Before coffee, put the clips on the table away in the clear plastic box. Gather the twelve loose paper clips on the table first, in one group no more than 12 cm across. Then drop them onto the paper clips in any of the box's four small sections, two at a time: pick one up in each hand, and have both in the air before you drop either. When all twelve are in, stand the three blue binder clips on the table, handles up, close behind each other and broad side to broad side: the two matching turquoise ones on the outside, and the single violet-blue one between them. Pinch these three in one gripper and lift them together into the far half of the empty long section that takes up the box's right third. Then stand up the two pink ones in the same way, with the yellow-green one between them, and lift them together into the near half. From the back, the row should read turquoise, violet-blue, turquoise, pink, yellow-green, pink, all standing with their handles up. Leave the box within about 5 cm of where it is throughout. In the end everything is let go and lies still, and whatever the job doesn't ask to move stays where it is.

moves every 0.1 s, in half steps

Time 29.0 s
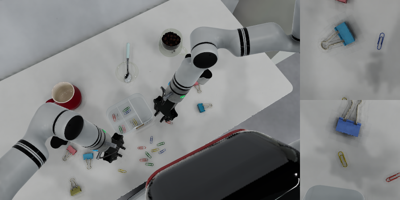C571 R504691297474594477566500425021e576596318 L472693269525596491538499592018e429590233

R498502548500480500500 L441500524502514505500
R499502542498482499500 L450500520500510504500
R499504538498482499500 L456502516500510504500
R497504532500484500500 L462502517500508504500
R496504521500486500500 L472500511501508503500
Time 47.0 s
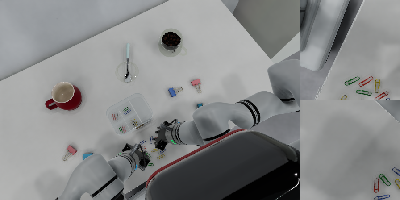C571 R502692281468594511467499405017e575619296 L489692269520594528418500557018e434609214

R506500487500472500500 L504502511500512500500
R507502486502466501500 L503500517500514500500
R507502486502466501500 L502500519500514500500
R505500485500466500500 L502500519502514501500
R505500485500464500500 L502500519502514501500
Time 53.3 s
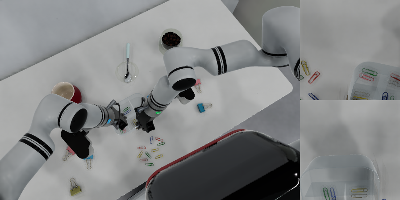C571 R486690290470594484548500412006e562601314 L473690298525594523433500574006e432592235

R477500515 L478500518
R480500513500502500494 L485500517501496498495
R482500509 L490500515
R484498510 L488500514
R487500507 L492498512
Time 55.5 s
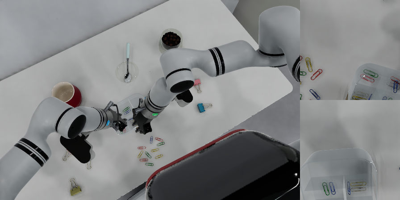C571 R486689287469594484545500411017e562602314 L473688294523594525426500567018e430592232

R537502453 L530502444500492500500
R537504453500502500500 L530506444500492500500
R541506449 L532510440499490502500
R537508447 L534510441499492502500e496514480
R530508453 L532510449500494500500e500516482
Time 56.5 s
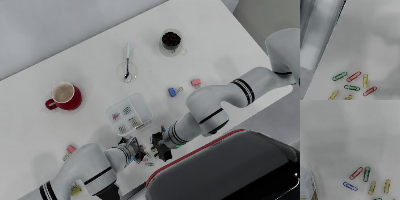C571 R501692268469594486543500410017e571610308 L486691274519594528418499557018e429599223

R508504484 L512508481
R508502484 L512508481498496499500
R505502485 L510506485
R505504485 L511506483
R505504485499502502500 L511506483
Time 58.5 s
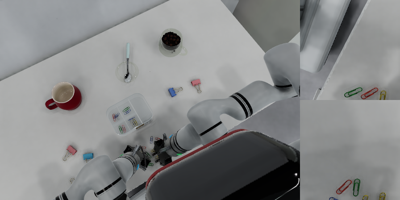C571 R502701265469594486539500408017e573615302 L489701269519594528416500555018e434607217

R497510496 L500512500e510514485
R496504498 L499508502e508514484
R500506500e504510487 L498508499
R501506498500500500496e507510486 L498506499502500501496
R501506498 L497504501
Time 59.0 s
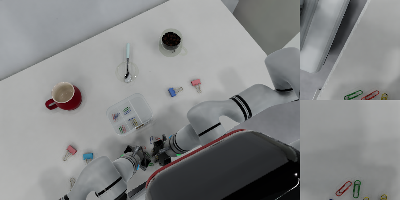C571 R501702264468594486540500408015e573616300 L489703269519594529416500555016e435609215

R501506498501500498493 L500506500500500500493
R500506500501500498495 L500506500500500500495
R503506499501500498488 L500504500499500502488e509510491
R504504500501500498491 L499504497497500501491e508510488
R504482500500500500494 L498480499498500499495
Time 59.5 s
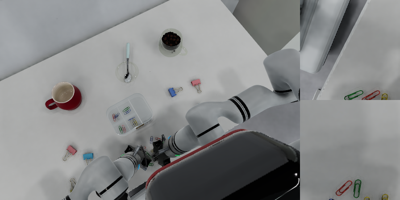C571 R501702264469594486540500408006e573616300 L489703270519594528416500555006e436611214

R504460500500500500494 L496460498500500500495
R501438503500500500494 L497438501502500501495
R502428505 L496426500
R501454503 L495454502
R503488504 L495486502e491486513
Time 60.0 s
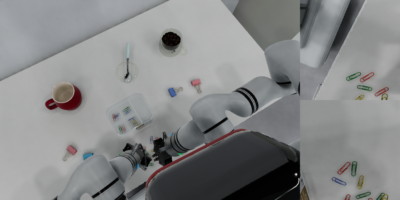C571 R501690264468594486540500408006e572614303 L490690270519594529416500554006e433607215

R503502504 L496500498e496490509
hold
hold
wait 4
R485500521500508500494 L484500523500510500495
R467500544500514500494 L468500547500520500495
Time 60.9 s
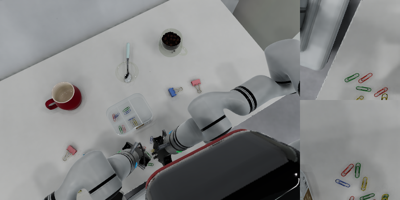C571 R499690267468594487536500407006e571613304 L488690272521594527420500560006e431604219

R456498556502518501494 L452500565502520501495
R455498554500518500494 L454500562500520500495
R460498545500516500494 L462498555500516500495e490454542
R460498545500514500494 L463496557500516500495e496458543
R456500547499516502494 L459498560500522500495
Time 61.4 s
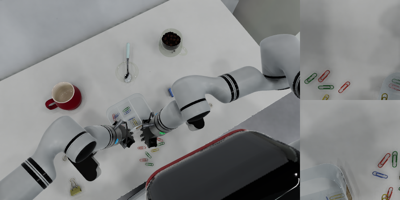C571 R489690281467594493521500402006e566612305 L478690286525594523434500575006e428594228

R459498547499516502494 L461498556500516500495
R466498537499514502494 L470498547498512499495
R469498531500510500494 L479498541498512499495
R473500527500510500494 L482498536499510497495
R477498520499508502494 L488500525499508497495
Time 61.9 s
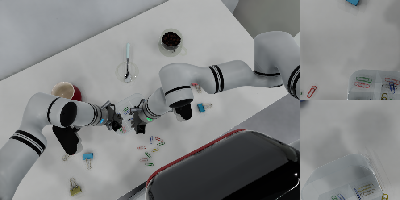C571 R482691291466594497510501401006e561610306 L470690297528594519445499583006e432591235

R483498512 L491502518498504499495
R486498511498504499494e487488509 L495500515500504500495
R487498509e487488509 L496498513501504498495
R487498512500504500494 L494500513500504500495
R490500511 L495500511498504499495
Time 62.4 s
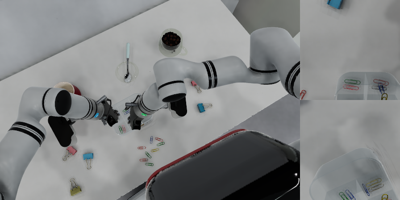C571 R479691295467594498507500400006e558608307 L467690300529594518449499586006e434591238

R489498508499504502494 L498500513
R488498505 L497500510498502499495
R495496502500502500514 L502498505500502500514
R496494498500502500512 L504494502501500498513
R497496496500500500510e496492507 L503496499501500498510
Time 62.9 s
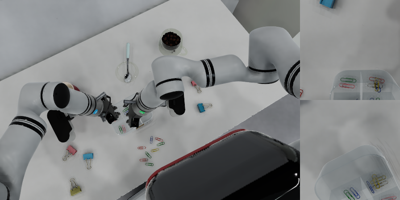C571 R478690296467594498505500400017e557608307 L467690302529594517451500587017e436591240

R497498496e498492508
hold
hold
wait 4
R519496489499508497500 L520498479500510500500
R538494477498516495500 L538494454500522500500
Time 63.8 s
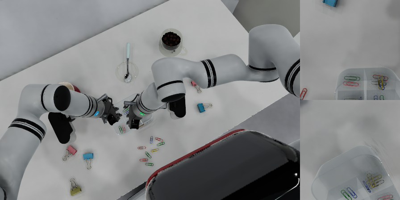C571 R480689294467594499500499400017e558607308 L470689299531594516455500589018e435591238

R539498479501512494500 L531498455499520502500
R538502483501514494500 L526502457499518502500
R541504476499518493500 L537504449499524502500
R550506467497518492500 L546504440500526500500
R530504479500510496500 L525502463500516500500
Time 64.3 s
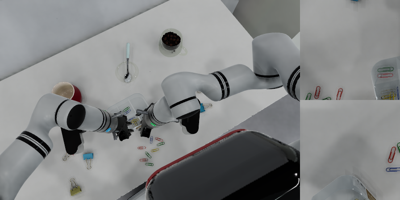C571 R490689289473596503486499401017e561611305 L480689287533594510473500596018e432591235

R528508480500510496500 L521508466499516502500
R530510479500514496500e502504496 L527512460499518502500
R535512475498514495500e502502496 L535512457498518499500
R524508487500510496500 L526510466500516500500
R519506494500506496500 L519506476500512500500
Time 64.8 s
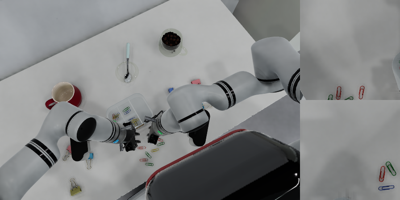C571 R497691285477597505475500403017e562612304 L486691279534594505486500599018e432592234

R514506489499506497500 L517506479500510500500
R513506488499506497500 L513508482500508500500
R513506488 L513508484500506500500
R509504491501504498500 L509508487499506502500e504496506
R510504494e495494506 L511506487499506502500e503496508
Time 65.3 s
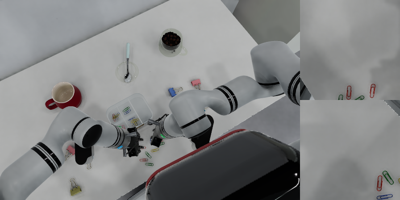C571 R500693282479598506471500404017e563614303 L489692275534594503492500600018e432593234

R508504493499502497500e494492508 L512502490500506500500
R506502496501502498500 L510504489500506500500
R505504498 L507506490
R504502496 L505504494
L502502496
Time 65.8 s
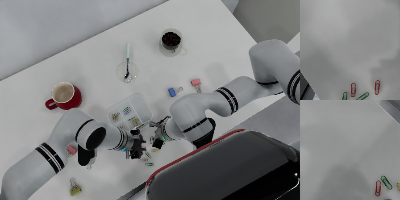C571 R501693282480598507469501405017e562613303 L491693273534594502494500600018e433593234

hold
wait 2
R500522500498510499500 L499524497
R500542500498520499500 L499544497
R501544498500514500500 L501546498
R498536495 L504536500
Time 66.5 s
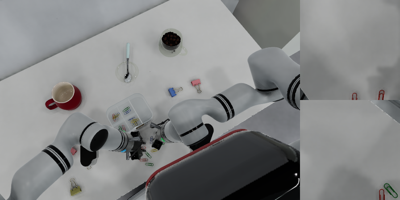C571 R502700282481598509461501408017e563615300 L490700273534594502495500600018e435596234

R499522497e497496505 L503522499
R498510499e495492511 L501512498
R496504503 L500506500
R500504504 L500506500
R499504502500500500495 L500506500500502500495
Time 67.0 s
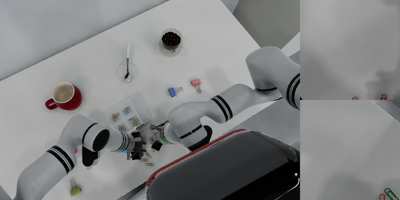C571 R501703282481598508461500408017e562615300 L491702273534594502495500600017e436598234

R499506502499500502495 L501506498500502500495
R499506502500500500493e495490511 L501506498500500500493
R502506501e490488511 L501506498
R501506498498500499489 L499504497500500500489
R503504499498500499491 L499504497498500499491
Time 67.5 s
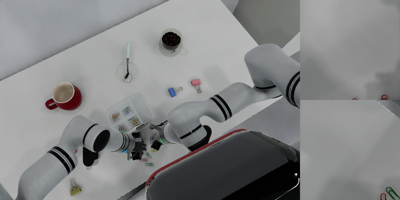C571 R501703282481598509461501408007e561614302 L491703273535594502496500600006e436598234

R504480497498500499494 L498480499499500502495
R504460497498500499494 L498460499499500502495
R498436504500500500494e486472529 L496436503502502501495
R499426506e480468530 L494424504
R498452508 L494452504
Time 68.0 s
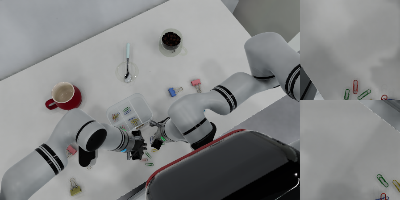C571 R501691281481598508461499408007e559610306 L492691273535594502495500600006e432592234

R502486505 L494486504
R503500504
hold
hold
R480500517501484503494 L487500512500494500495
R460500531500468504494 L479500521500488500495
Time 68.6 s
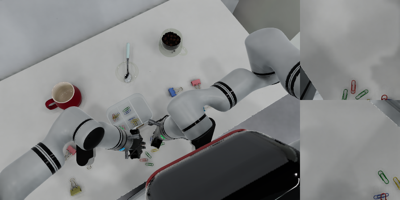C571 R499690283480598506469499405007e558608308 L490690274534594502493500600006e431591234

R447498547501466507494 L468498533500482500495
R447498547500466509494 L465500534500480500495
R448498546500464509494 L462500537500478500495
R448498546500464509494 L463500538500478500495
R446496545500464509494 L462500539500478500495
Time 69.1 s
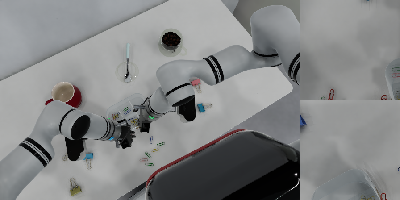C571 R486691293472596497505499400006e557600314 L481690283533594508476500597006e431591234

R446496545499466506494 L464500536500478500495
R466496528500482504494 L479498523500486500495
R470494521500486504494 L487498518500490500495
R471498519498478504494 L486498520501490498495
R465498525499482506494 L484498519501490498495
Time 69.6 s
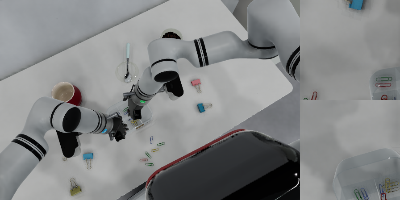C571 R478690301470595492526500404006e553595315 L475690288532594512465500594006e431590234

R475498510498488504494 L492500512500494500495
R479498505498490504494 L494500508500496500495
R481498506498490504494 L496500507
R483500507499492502494 L496498507500496500495
R484498505499492502494 L496498507
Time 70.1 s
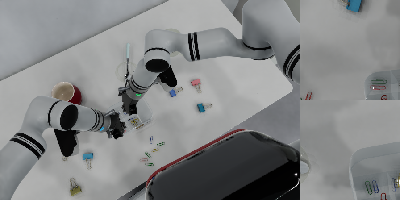C571 R474690304469594488536500407006e550595314 L473690290531594513461500592006e431590234

R485498504499492502494 L496498507501498498495
R487500504499492502494 L497500505501496498495
R487500503499494502494 L498500504
R494498499497498501514 L498498504500498500514
R497494496498500499512 L499496502500500500513
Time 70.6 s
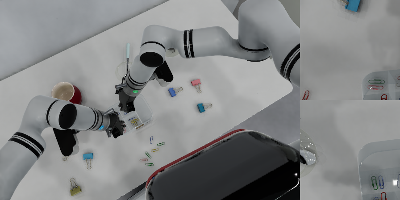C571 R472690306469594486540500409012e548595314 L473690291531594514460500592012e431590234

R499496497500500500509 L499496502500500500510
L499496502
L501498503
L501498503
L501498503
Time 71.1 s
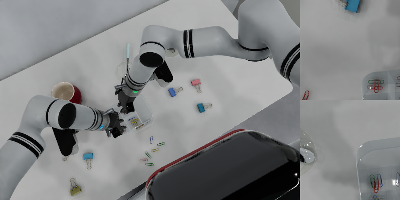C571 R471689305469594486541500409017e548595314 L473690291531594513460500592018e431590234

hold
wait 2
R518498478500504500500 L513496484500506500500
R537494453500506500500 L524494465500514500500
R529496465 L516498468500510500500
R529500472500504500500 L513502464499510502500
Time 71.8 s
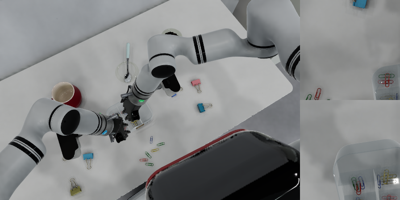C571 R476689298468594487537500407017e553595315 L477689286532594512466500594018e429590233

R539500457500508500500 L522502455499516502500
R546500444500506500500 L529502450500518500500
R546504452503506499500 L527506451500516500500
R547506450503506499500 L529508450500518500500
R545508446500504500500 L529508452500518500500
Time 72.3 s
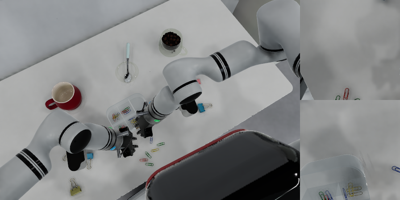C571 R487689285468594490530500405017e561599315 L484689274534594506481500598018e428590230

R538508450500504500500 L526510457500514500500
R534510454500504500500 L521512463500512500500
R529508461500504500500 L520510470500512500500
R523508467 L517508475500510500500
R517506475 L513506482500506500500
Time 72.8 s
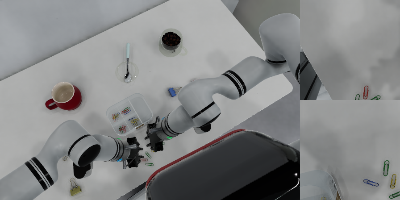C571 R495691277467594491527501404017e565604312 L489691267534594503491500600018e428591230

R512504479498502499500 L510506485498504499500
R511504483 L510506485
R508504484 L507506486500504500500
R509504487500502500500 L507506486
R509502487e512518486 L508504488500504500500
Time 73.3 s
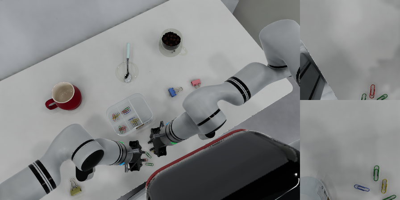C571 R498692273467594492525500403017e567607310 L490692265534594502494500600018e428592229

R508504484 L508506488
R505504485 L507506490498504499500
R503502490 L504504491
R503500495 L503502495e500510491
L500502496e500508491
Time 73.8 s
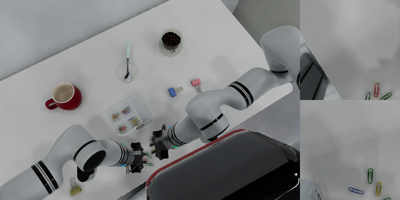C571 R499693271467594492525500403017e568609308 L491693263534594501496500600018e429594229

L502502496
hold
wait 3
R498520499 L501522498
R498542499 L503542499
R498544499 L503544499
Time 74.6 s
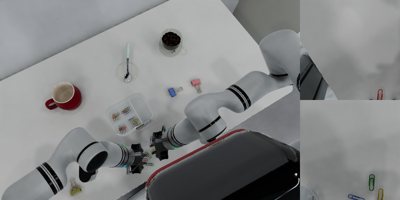C571 R499697271468594492525500403017e569610307 L491697263534594501496501600018e430596228

R497534496e514522476 L504534500
R499520497e515520479 L503522499
R500512496 L501512498e506518487
R498506499 L500506500e504516487
R497504501 L500506500
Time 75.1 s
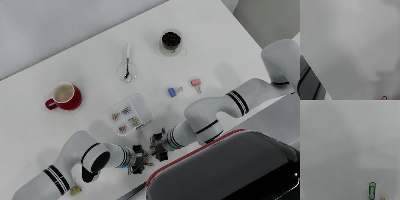C571 R499702270468594491525500403017e571614304 L492702263534594501496501600018e432600226

R497504501 L499504502500500500495
R497504501 L499504502502500501495
R499506502499502502491e510508489 L499504502502498501493
R501506503500502500491e511510487 L500506500
R503506499500502500486 L499504497500500500489
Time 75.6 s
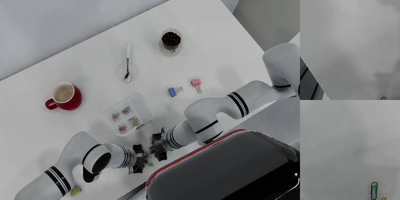C571 R498703271466594492525500403008e572615302 L492703263534594502495499600009e433601226

R503504499500500500492 L499504497498500499492
R502480501500500500494 L498480499498500499495
R504460502501500498494 L496458498499500502495e486484497
R500436504500500500494 L496434503502502501495e477470502
R502428505 L495426502
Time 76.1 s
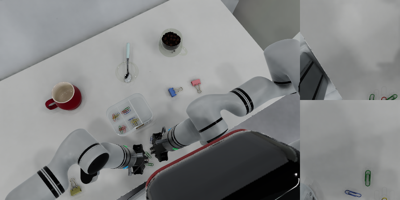C571 R498693270466594491524499403006e571613304 L493694262535594501496500600006e430598226

R501456507 L494454504
R502488505 L494484504
R502500505 L495498502
hold
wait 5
R484500523501496498494 L483500525
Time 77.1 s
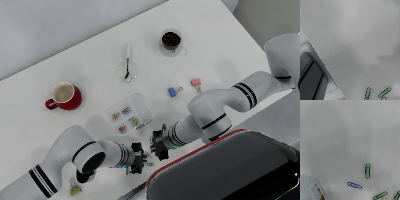C571 R498690271467594491525499403006e570611306 L491690263534594501497500600006e428595227

R467500544501492498494 L464500549500498500495
R471500537502494501494 L473500540
R472500533499494502494 L475500537
R463500542500490500494 L468500547
R455498558502492501494 L459500560500496500495
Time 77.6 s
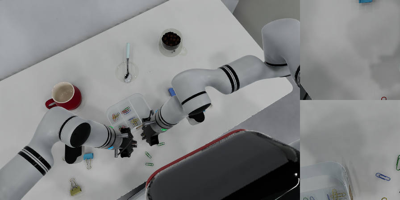C571 R491690281468594490531500405006e566606311 L483690274534594502496499600006e429593230

R459498547500492500494 L468500551
R466500541500494500494 L473500545
R471498532499494502494 L478500536
R476498526 L484502528
R484500519500498500494 L490502520
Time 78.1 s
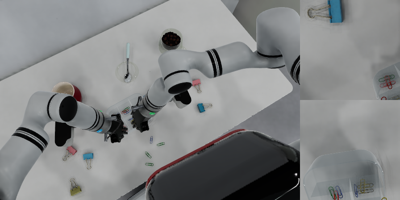C571 R483690291468594488537500407006e560601313 L475690286534594502495500600006e433592236

R487500513 L494500517
R486500511500496500494 L493500514500498500495
R487500507 L494500513
R488498505 L495500511
R489500504497498501494 L496500512
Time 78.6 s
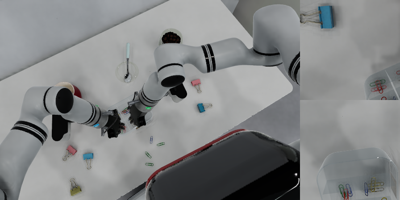C571 R480690295469594487539500408006e557600314 L473690289534594503494499600006e435591238

R488500505 L497502510
R492500503 L499502506
R494496499500498500514 L501498503498500499514
R497496496500498500512 L502496501498500499513
R499498497500500500510 L503498499500500500510
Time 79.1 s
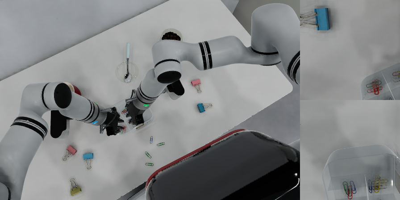C571 R479690296469594486540500408017e556599314 L472690290534594502493500600017e436591240

L503500499
hold
hold
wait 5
R513498488 L517498484500516500500
R526496479500502500500 L532494467500532500500
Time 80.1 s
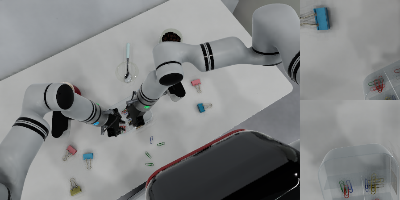C571 R480689293468594486540500408017e558600314 L474690288534594500501500600018e436591240

R543496472500504500500 L543494459498540499500
R551498470500506500500 L542496461500540500500
R555504465500506500500 L545498460500540500500
R557506466501506498500 L543500459500542500500
R555510465501506498500 L543504459500542500500
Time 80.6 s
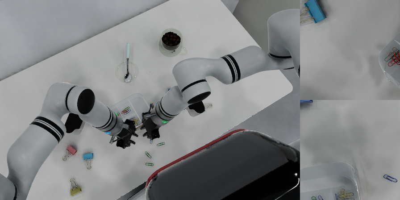C571 R491689285468594487535499406017e567603314 L483689279532594489533500594018e438591241

R550512467502506501500 L541504462500538500500
R534510481 L528502476500524500500
R527508487500504500500 L524504479500522500500
R523508489 L523508476500526500500
R524510483 L528506476498524499500
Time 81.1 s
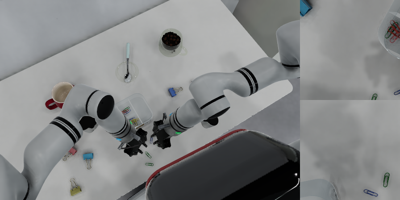C571 R500691278467594489532500405017e574607311 L490691271528594481556500583018e442593243

R515508492501502498500 L519502485500516500500
R510506494 L514504489500512500500
R506504492 L513504488500512500500
R506502492 L514504489500512500500
R507502495500502500500 L512504490500512500500
